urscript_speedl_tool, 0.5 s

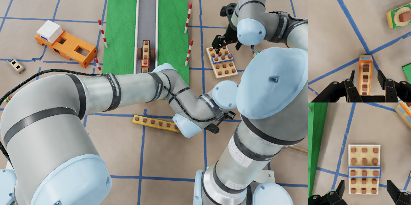R 314 809 582, 0 100 0, 98 0 21, 87. L 241 848 325, 14 97 22, -85 0 53, 54. Camera 900, 1 92 39, 100 -1 0

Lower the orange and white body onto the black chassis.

speedl(in_tool([0.000, 0.000, 0.000, 0.00, 0.00, 0.00]), a=5) # right
rq_move(1) # right
speedl(in_tool([0.000, 0.000, -0.011, 0.00, 0.00, 0.00]), a=5) # left
rq_move(98) # left
